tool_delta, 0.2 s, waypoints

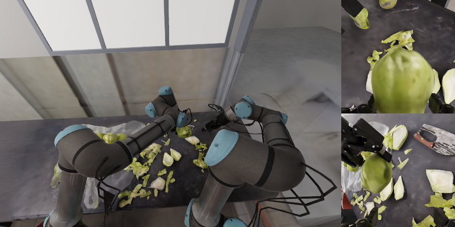R 213 761 586, -68 73 -10, 61 64 48, 87. L 60 788 617, 31 93 -18, -74 12 -66, 81. Camera 974, -1 71 70, 100 1 0

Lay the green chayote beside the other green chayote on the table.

R541445546502483518501 L500500499500500500460
